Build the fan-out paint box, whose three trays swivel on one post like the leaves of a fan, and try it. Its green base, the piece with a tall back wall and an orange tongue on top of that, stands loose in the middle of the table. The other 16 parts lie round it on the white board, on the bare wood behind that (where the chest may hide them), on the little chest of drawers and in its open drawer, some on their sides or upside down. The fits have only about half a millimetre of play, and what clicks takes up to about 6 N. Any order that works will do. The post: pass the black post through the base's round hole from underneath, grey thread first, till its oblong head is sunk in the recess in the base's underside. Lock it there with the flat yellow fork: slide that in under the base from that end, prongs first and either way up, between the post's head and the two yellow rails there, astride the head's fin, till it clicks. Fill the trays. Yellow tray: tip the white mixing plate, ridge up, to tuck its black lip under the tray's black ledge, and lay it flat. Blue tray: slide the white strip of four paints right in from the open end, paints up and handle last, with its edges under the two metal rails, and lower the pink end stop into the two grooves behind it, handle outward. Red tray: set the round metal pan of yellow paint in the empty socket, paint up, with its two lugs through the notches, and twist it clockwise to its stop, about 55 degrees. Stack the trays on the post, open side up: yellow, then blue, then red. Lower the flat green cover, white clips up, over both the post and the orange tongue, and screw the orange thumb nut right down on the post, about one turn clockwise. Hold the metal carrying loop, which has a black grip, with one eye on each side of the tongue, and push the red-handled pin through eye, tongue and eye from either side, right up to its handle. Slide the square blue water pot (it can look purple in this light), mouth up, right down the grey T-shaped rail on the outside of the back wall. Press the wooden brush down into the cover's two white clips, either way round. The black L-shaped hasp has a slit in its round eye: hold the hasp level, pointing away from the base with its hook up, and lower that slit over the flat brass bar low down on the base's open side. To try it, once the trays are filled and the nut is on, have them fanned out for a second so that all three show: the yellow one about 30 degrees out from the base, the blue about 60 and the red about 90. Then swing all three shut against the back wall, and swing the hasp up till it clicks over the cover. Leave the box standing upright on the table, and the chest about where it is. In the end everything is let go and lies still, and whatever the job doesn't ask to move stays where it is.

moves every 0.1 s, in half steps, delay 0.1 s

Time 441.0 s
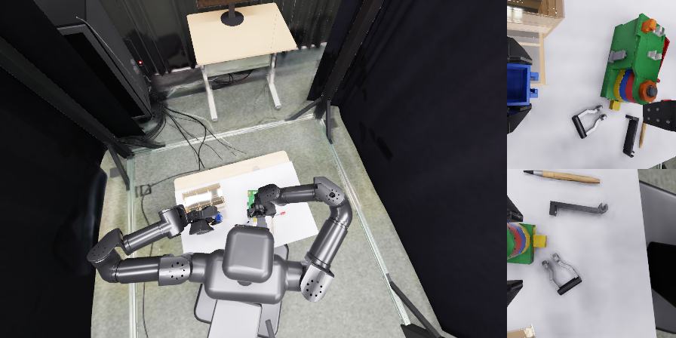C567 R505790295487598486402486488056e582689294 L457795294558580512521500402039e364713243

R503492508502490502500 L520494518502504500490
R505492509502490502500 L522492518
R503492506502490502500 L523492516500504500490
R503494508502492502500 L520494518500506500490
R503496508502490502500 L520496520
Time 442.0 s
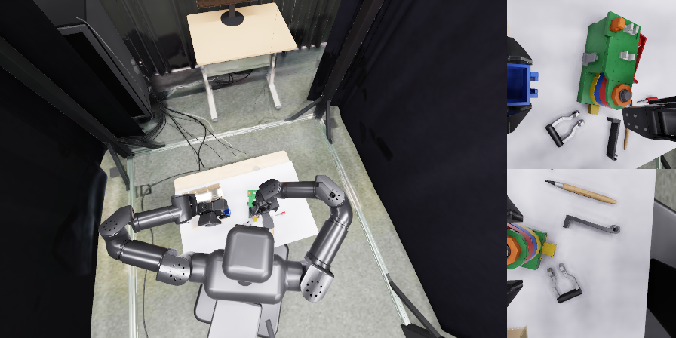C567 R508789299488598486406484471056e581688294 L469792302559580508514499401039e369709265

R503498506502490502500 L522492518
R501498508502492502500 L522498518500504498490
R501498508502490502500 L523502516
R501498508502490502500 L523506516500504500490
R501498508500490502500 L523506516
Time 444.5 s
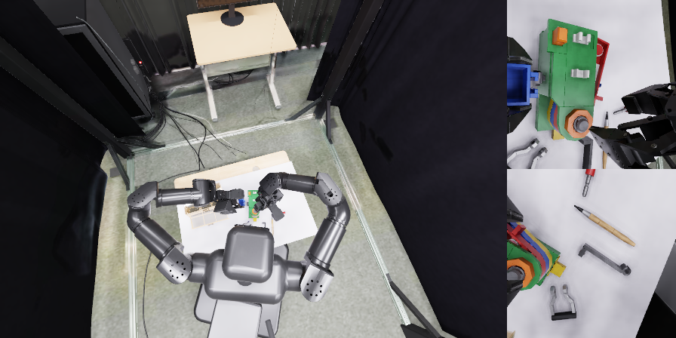C567 R513789306488598485418482446056e579689295 L489796316560580501502500400039e386708291

R496498498 L504500502
R496498500 L504500502
R496498500500496500500 L506500505
R496498502 L506500505
R496498500 L506500503
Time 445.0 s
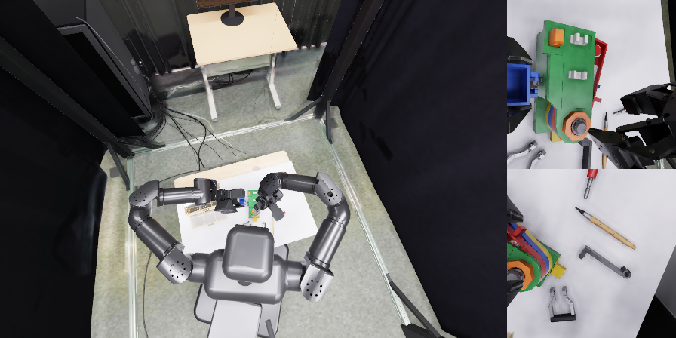C567 R513789306488598485419482445056e579689295 L490796316560580501501500400039e387708292

R496498500 L506500503
R496498500500496502500 L506500503
L504500502500502498490
R496498500 L504500502
R496498500 L504502502
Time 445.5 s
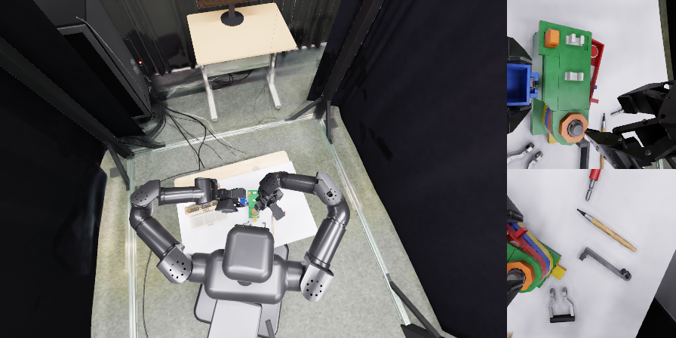C567 R514789307488598485419482444056e579689295 L491796317561579501501500400039e388708293

R496498500
hold
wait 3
R508502519502484502500
R520504538502468504500
R525502557503464506500
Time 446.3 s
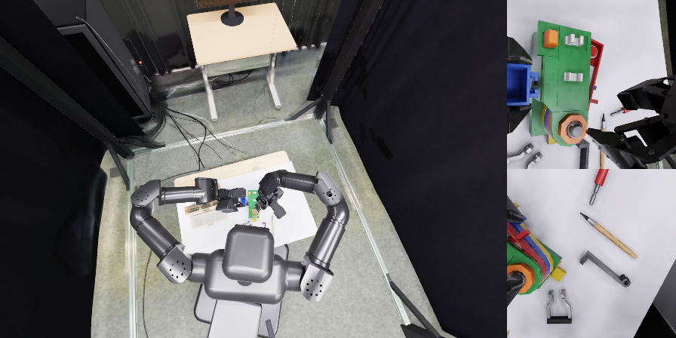C567 R516789310488598484428481434056e578691296 L491796317561579500500500400039e388708293

R522502560503464506500
R520502564503468506500
R518504566503468506500
R510502545502480504500
R510502545502482502500
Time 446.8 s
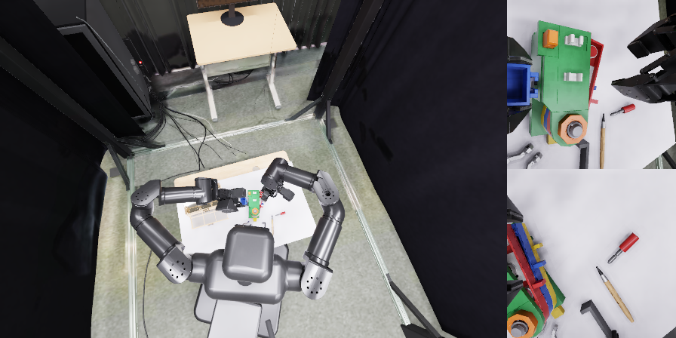C567 R522790325488598483450480416056e575695298 L491796317561579500500500400039e388708293

R516504558502476504500
R520504562502478502500
R519504552502482500500e482486504
R516502546502486500500
R516500538502490500500
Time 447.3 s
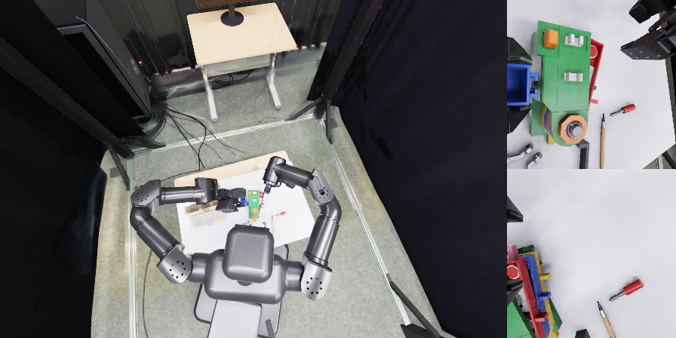C567 R525791338488598481468478408056e572694299 L491796317561579500500500400039e388708293

R513500531502492500500
R510500523502494500500
R508500519502494500500
R506500517
R506500517502496500500
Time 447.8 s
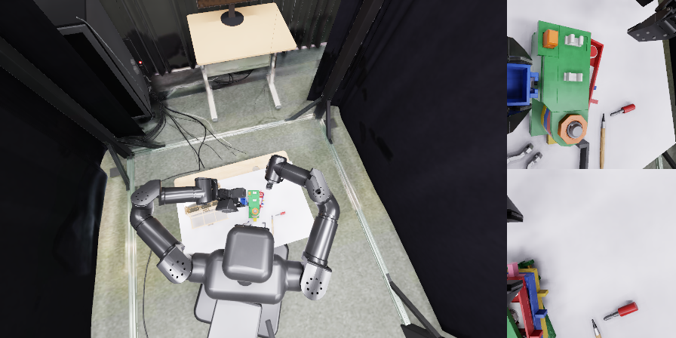C567 R527792344489598481473479406056e570694299 L491796317561579500500500400039e388708293

R506500517500494500500
R506500517
R505500513
R502502504e508510499
Re508510499
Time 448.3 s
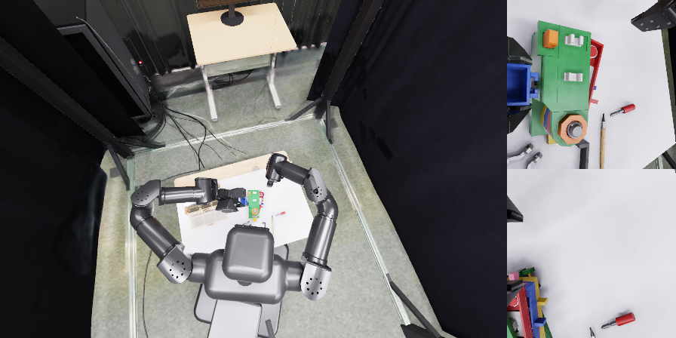C567 R528791347490598482476480405056e569694300 L491796317561579500500500400039e388708293

R496502498
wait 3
L502500502
L504500502
L506500503
L504500502
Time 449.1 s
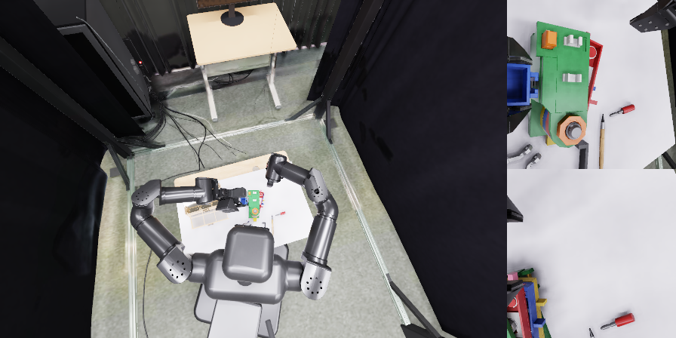C567 R528792347489598481476479405056e569696300 L492796317561579500500500400039e389709293

L504500502
L504502500
L506502501
hold
L502500502
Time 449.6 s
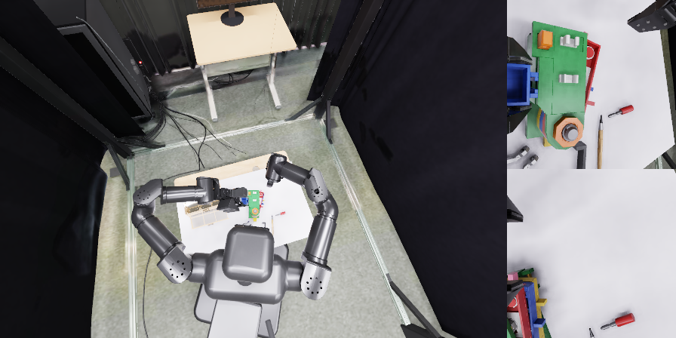C567 R528792347489598481476479405056e569696300 L493797318561579500500500400039e390709294

L502502500
L504504500
L504504500
hold
hold
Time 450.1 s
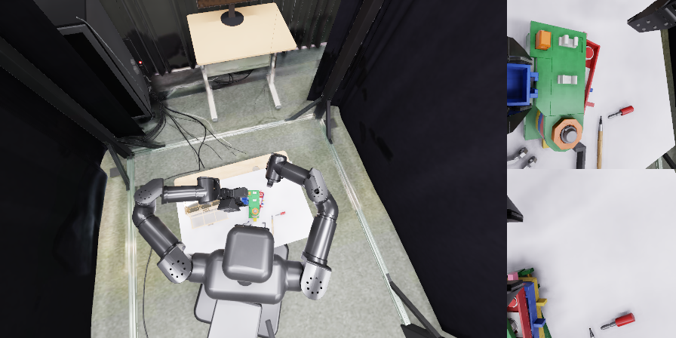C567 R528792347489598481476479405056e569696300 L493797318561579500501500400039e390709295

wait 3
L502502498
L502504498
L502504498
L500504498
L500506498
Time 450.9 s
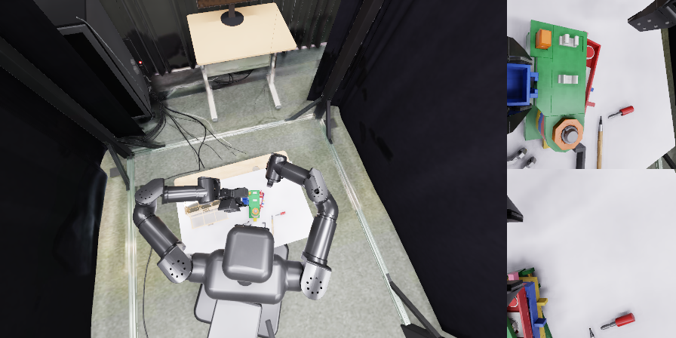C567 R528792347489598481476479405056e569696300 L494798318561579500501500400039e391710295

L500506500
L500506500
L498506498
L498506498
L498508498
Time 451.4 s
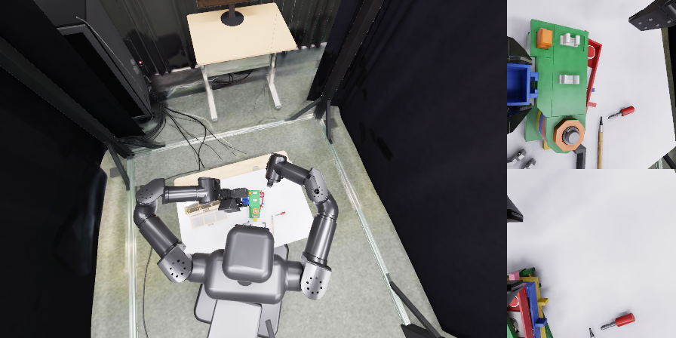C567 R528792347489598481476479405056e569696300 L494799318561579501501500400039e391710295

L498506500
L498504500
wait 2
L498508500
L498514500
L498514500
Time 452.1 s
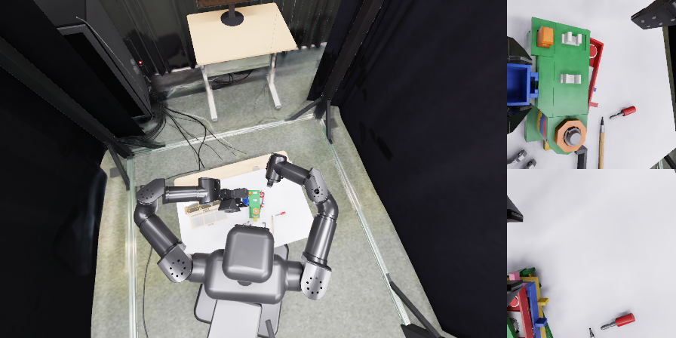C567 R528792347489598481476479405056e569696300 L494801318561579500500500400039e391711295

L498514500
L498512500
L498512500
L498510500
L498510500
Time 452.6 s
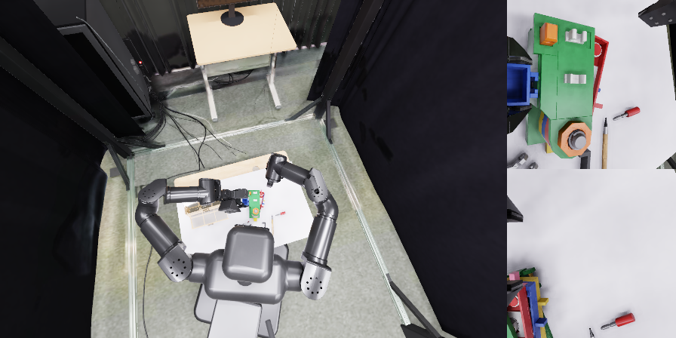C567 R528792347489598481476479405056e569696300 L494803318561579500500500400039e392712296

L498510500
L498510500
L498508500
L498508500
L498506500
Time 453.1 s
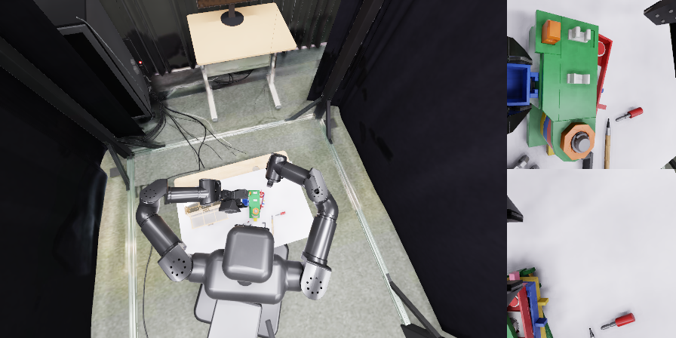C567 R528792347489598481476479405056e569696300 L494805318561579500500500400039e392713296

L498506500
L498506500
L498506500
L498506500
L498508500
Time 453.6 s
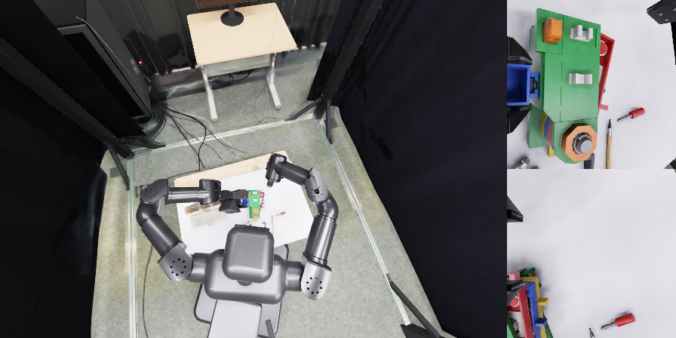C567 R528792347489598481476479405056e569696300 L494806318561579500500500400039e392714296

L498508500
L498506500
L498506500
L498506500
L498506500
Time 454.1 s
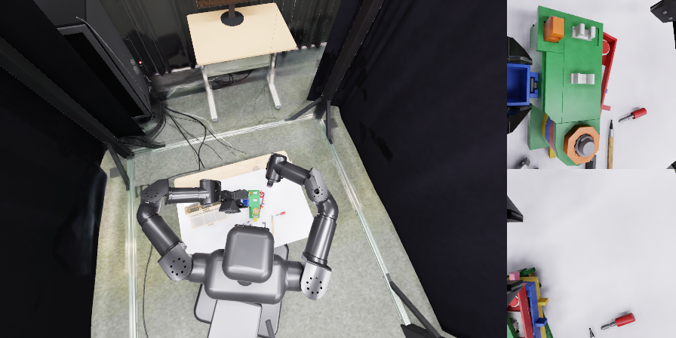C567 R528792347489598481476479405056e569696300 L494807318561579500500500400039e393714296

hold
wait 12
L498502500500500502514
L498502500500500502510
L498502500500500500507
hold
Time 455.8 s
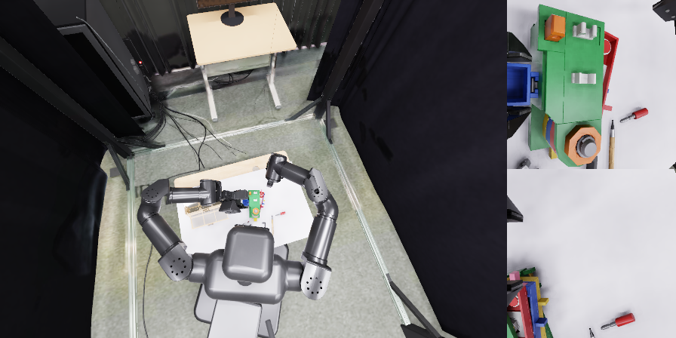C567 R528792347489598481476479405056e569696300 L494808318561579500500500400048e393714296

hold
hold
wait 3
L492490499
L486480499
L484476500
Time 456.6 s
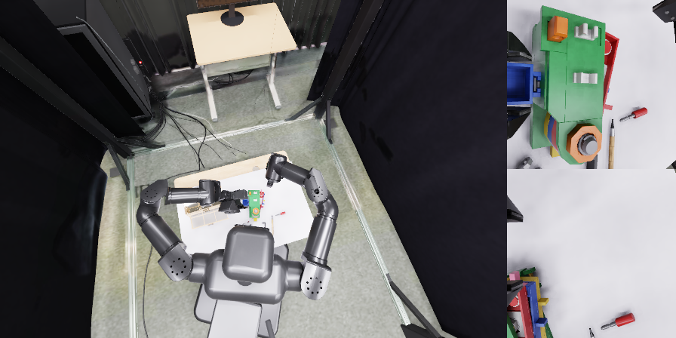C567 R528792347489598481476479405056e569696300 L492806318561579500500500400048e391714295

L488474501
L490474499
L492472499
L494470501
L496476502
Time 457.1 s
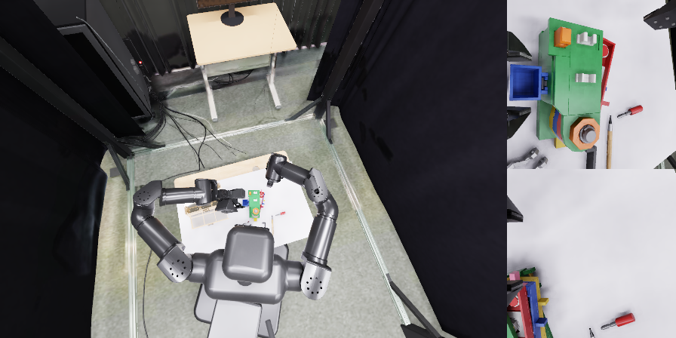C567 R528792347489598481476479405056e569696300 L490800317561579500500500400048e388711292

L503480508501500494500
L508478517501500488500
L510478523501498486500
L508480521499498486500
L508484519499500486500
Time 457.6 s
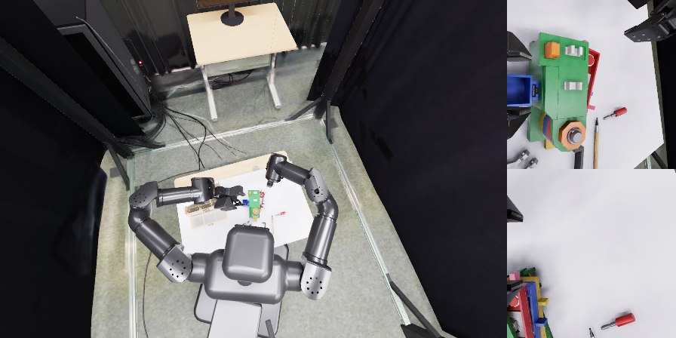C567 R528792347489598481476479405056e569696300 L491794320568573500500500400048e386710290

L508488521501500488500
L508492519501500490500
L509492515501500490500
L507494515501498490500
L507494513501498492500
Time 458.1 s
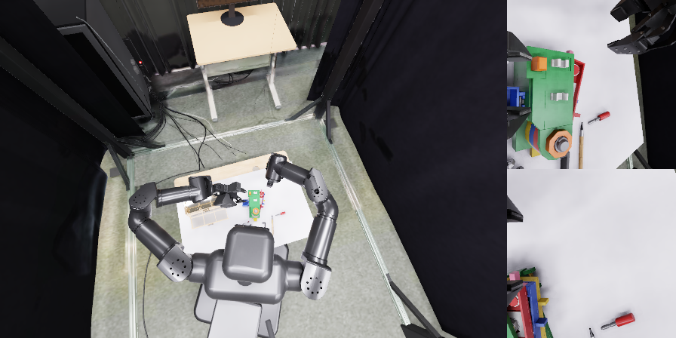C567 R528792347489598481476479405056e569696300 L493792324575566500500500400048e385712290

L505496511501500494500
L505494509501500494500
L505496509501500494500
L505496509501500494500
L503496510501500494500
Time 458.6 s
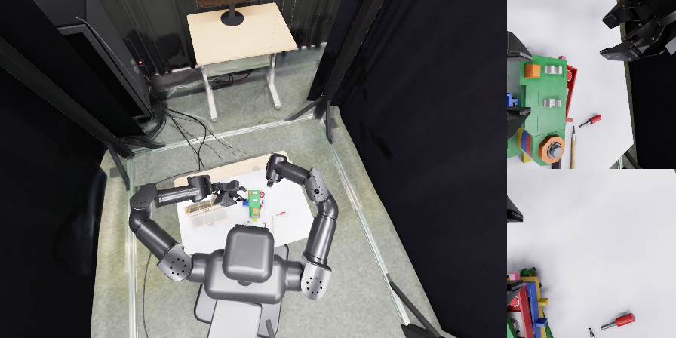C567 R528792347489598481476479405056e569696300 L494791327579562501501500400048e385714289

L505496509
L505496507500500496500
L506494505
L503496506498500496500
L503496506
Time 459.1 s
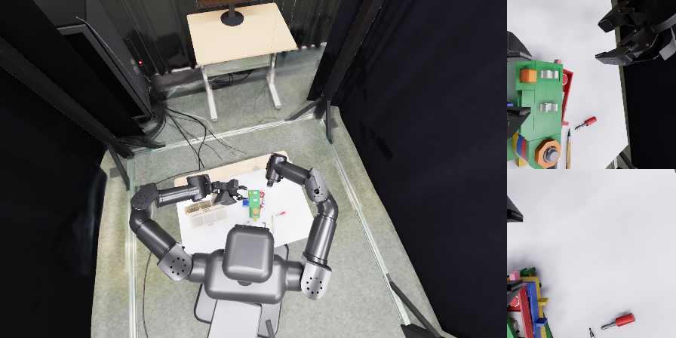C567 R528792347489598481476479405056e569696300 L495790328581559500500500400048e385715289

L504498504500500496500
L506496505
L504498504
L506496505500500496500
L506496505
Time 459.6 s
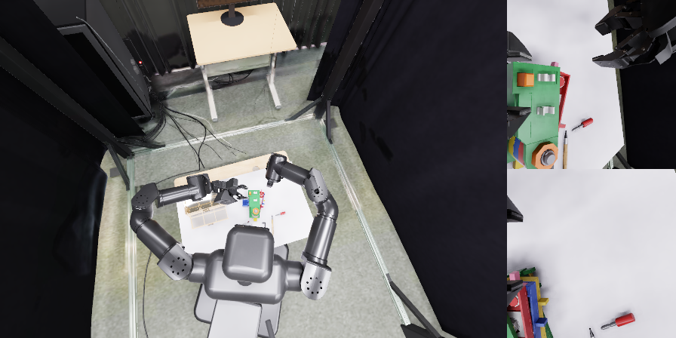C567 R528792347489598481476479405056e569696300 L496789329583556500500500400048e386715290

L504498504500500496500
L505496507
L504498504
L504496504500500498500
L504496502
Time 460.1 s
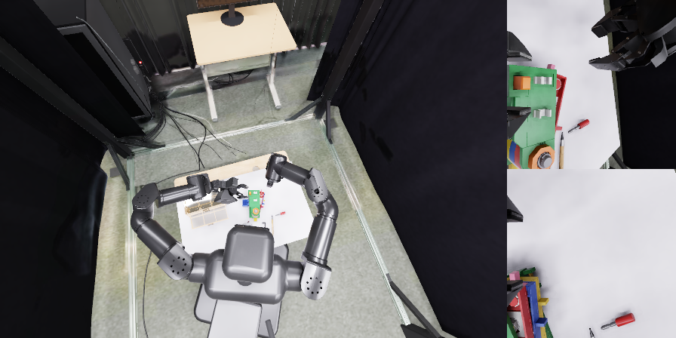C567 R528792347489598481476479405056e569696300 L496789330584555501500500400048e386716290

hold
hold
hold
L506500501500500500484
L508504501500498500484
L506506501500498500489
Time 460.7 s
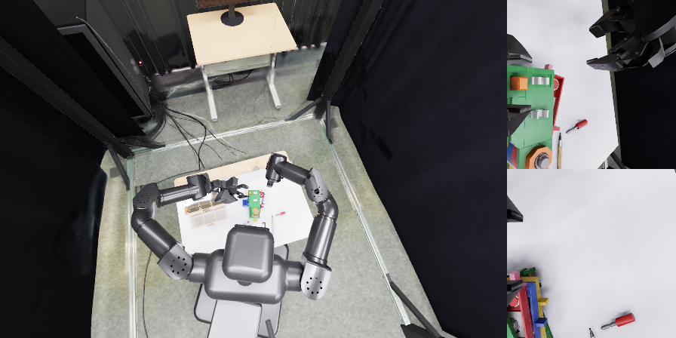C567 R528792347489598481476479405056e569696300 L497789330584554501501500400035e386716290

L506506499
L506504501
L506502501
L504502502
L504502502
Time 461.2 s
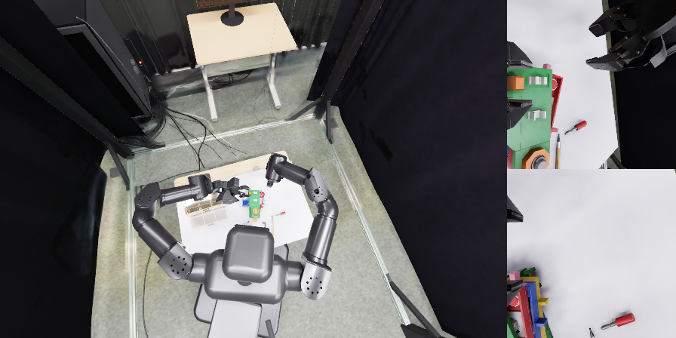C567 R528792347489598481476479405056e569696300 L499790330584554501501500400033e387717291

L502504502
L500504500
L500506500
L500506500
L500506500
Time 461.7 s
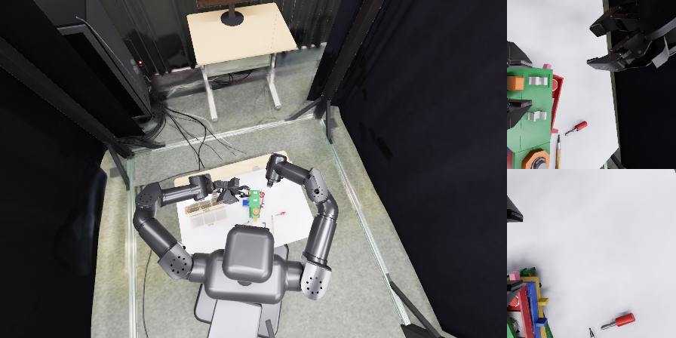C567 R528792347489598481476479405056e569696300 L499791330584554501501500400033e388717291

L500506500
L500506500
L500508500
L500508500
L500506500
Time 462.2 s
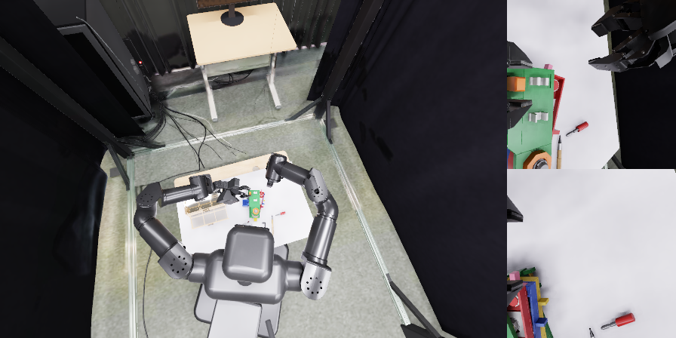C567 R528792347489598481476479405056e569696300 L499792330584554501501500400033e388718291

hold
hold
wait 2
L500500500500500500468
L500500500500500500468
L500500500500500500479
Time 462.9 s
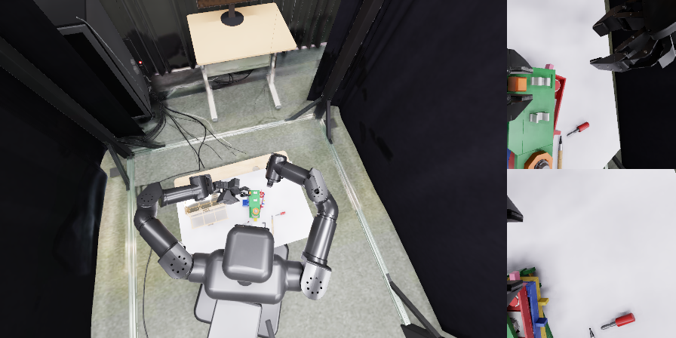C567 R528792347489598481476479405056e569696300 L499793330584554501501500400016e388718292

L500500500500500500485
L500500500500500500485
L500500500500500500485
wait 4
L497500508
L494500516
L492500521
L492500521
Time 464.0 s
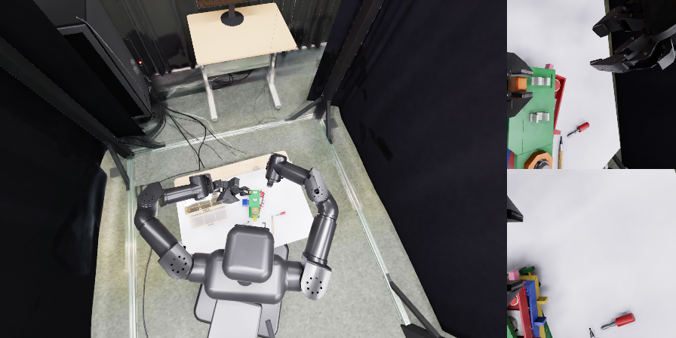C567 R528792347489598481476479405056e569696300 L499793332584554500500500400016e389718292

L492500519
L494500520
L494500518
L494500516
L494500516
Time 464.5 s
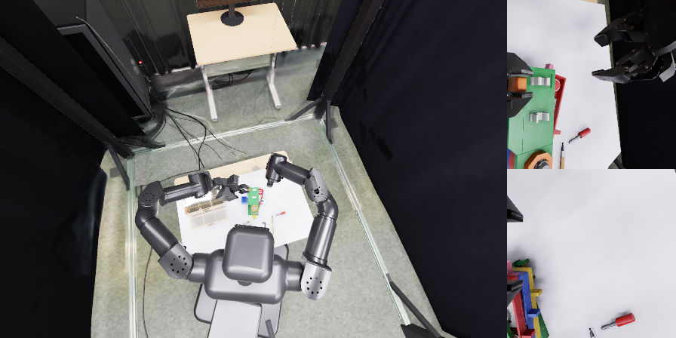C567 R528792347489598481476479405056e569696300 L497793335584554501501500400016e389718293

L494500516
L495502512
L495502510
L495502510
L495502512
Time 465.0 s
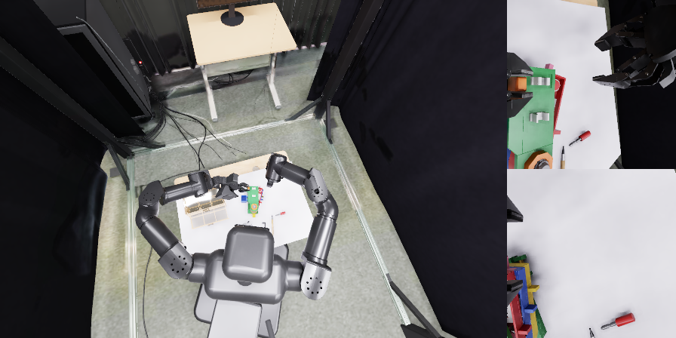C567 R528792347489598481476479405056e569696300 L497793337584554501501500400016e390719293

L495502512
L495502510
L495502510
L495502510
L495502510
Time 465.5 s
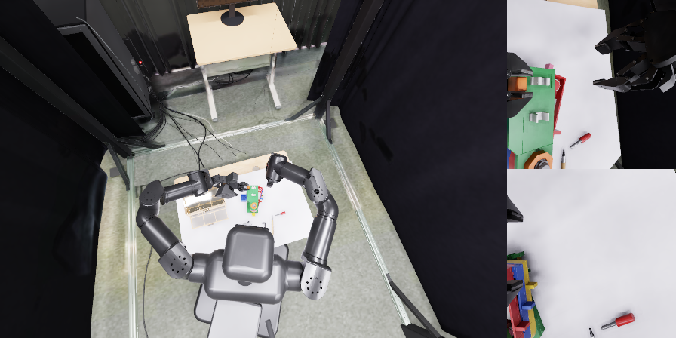C567 R528792347489598481476479405056e569696300 L497793338584554501501500400016e390719293

L495502508
L495502508
L495502510
L495502510500500500490
L495502510
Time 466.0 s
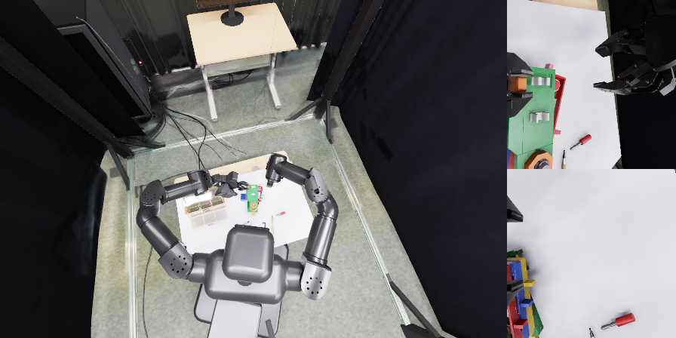C567 R528792347489598481476479405056e569696300 L496793340584554500500500400016e391719294

L495502508
L495502506
L495502506
L495502506
L498502504
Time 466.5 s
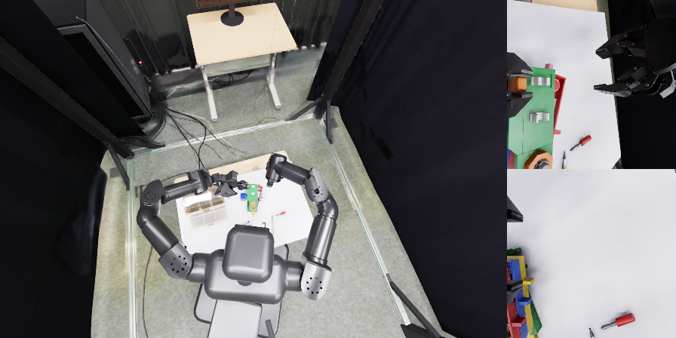C567 R528792347489598481476479405056e569696300 L496793340584554500500500400016e391719294

hold
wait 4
R500500500502498500460
R500500500502498500460
R500498500500500500460
R500498502500500500473
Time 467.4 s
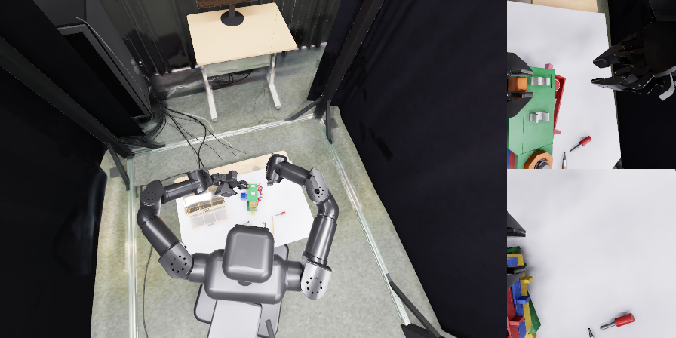C567 R528792346489598481476479405014e570696300 L496793341584554500500500400016e391719294

R500498502500500500486
hold
hold
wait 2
R471500509504500500500
R442504514
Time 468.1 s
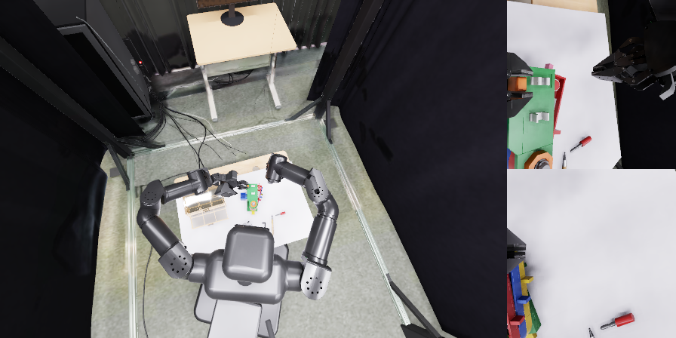C567 R527792348490598483475480405000e568696300 L496793341584554500500500400016e391719294

R422506513504500504500
R449508507
R455520510502500502500
R447532513504502500500
R435538510
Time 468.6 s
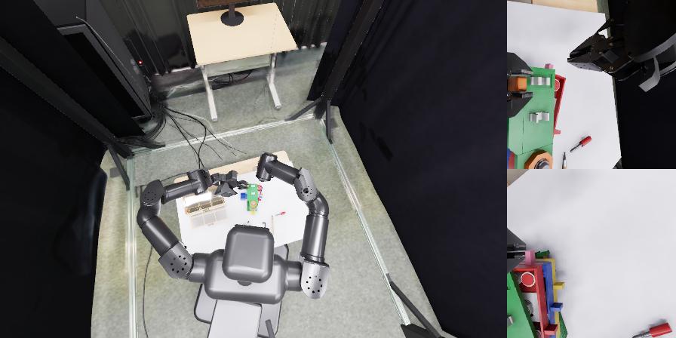C567 R512795351488598486476484404000e558701302 L496793341584554500500500400016e391719294

R462552502
R488566499e490556499
R517554492498506500500e512546499
R522536480492514503500
R536516483488524501500
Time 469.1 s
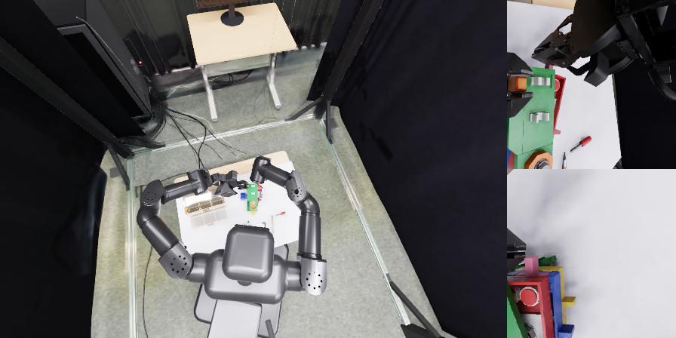C567 R509806351487598486472483405000e553710302 L496793341584554500500500400016e391719294

R542508482486532499500
R546504480488536499500
R548502483490538501500
R546502478494538501500
R545502474498538502500
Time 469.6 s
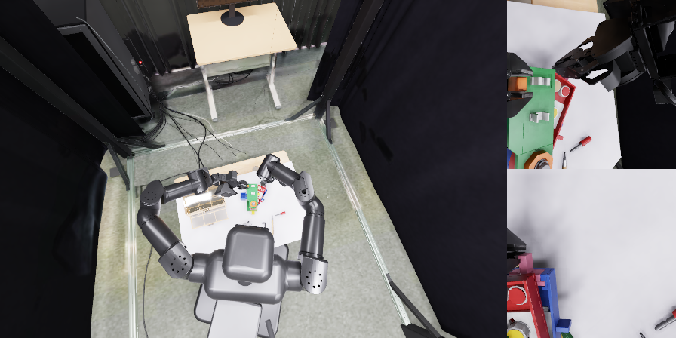C567 R521807347482597483444476421000e562713301 L496793341584554500500500400016e391719294

R540502466498538504500
R538502463498538504500
R534502461496536504500
R528502464497532506500
R521502472498524504500e552502479
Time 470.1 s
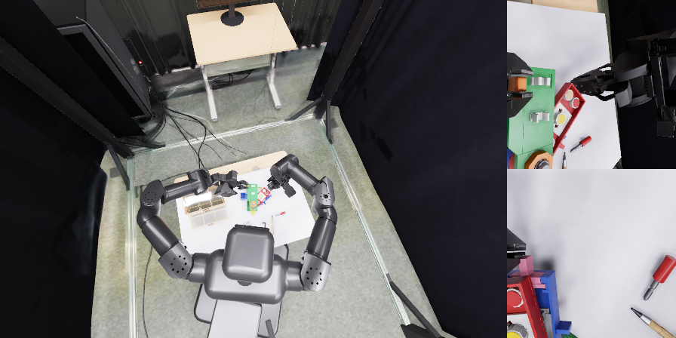C567 R530806340476597490422474443000e578716297 L496793341584554500500500400016e391719294

R507476487498514502500e527474493
R506450503500506498500
R503458510
R503484506
hold
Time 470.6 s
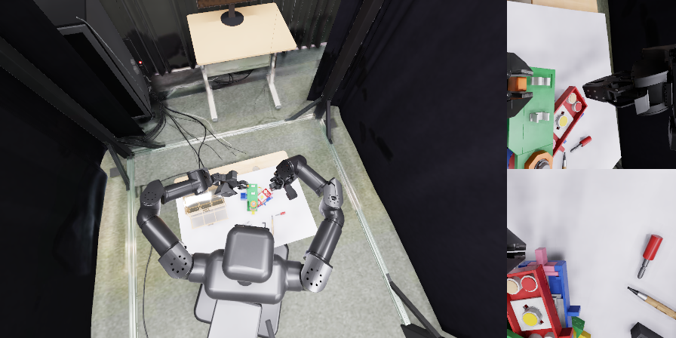C567 R531800339474596491419473448000e584713295 L496793341584554500500500400016e391719294

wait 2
R498490498504484498540
R494480495508470499540
R488476495510464499540
R488478495512464499539e502458502
R492486495512464497526e502456502
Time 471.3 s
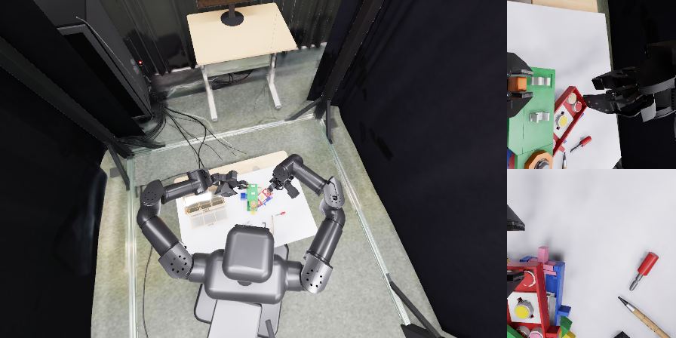C567 R529797338476597491433477430051e584710295 L496793341584554500500500400016e391719294

R500492496511464495514
R497496494510464497500
R493498493510462497500
R495498491508462497500
R495498491508464497500
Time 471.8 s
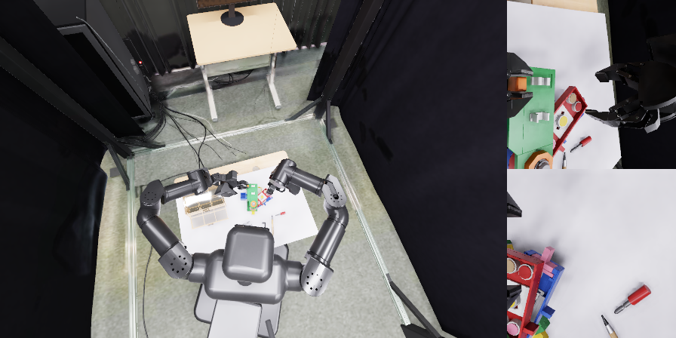C567 R528795337482598494459486410065e584703295 L496793341584554500500500400016e391719294

R493500491509464495500
R495500493507464495500e492468501
R495500493506462497500e492468501
R498498496509462495500
R499500492507464495500
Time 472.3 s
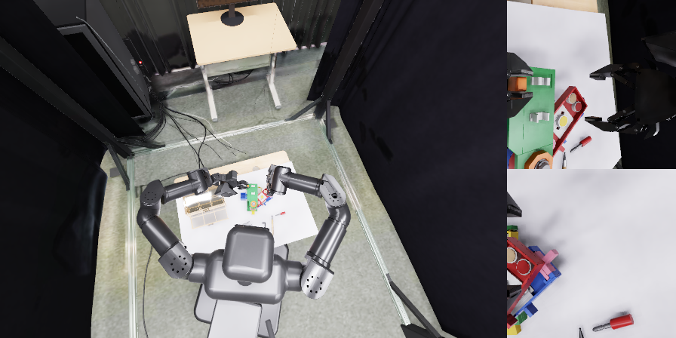C567 R526795336487599496490494401065e583697295 L496793341584554500500500400016e391719294

R495500491507464495500
R495502491507464495500
R495500491505462494500
R497502492505462494500
R497502494505464494500
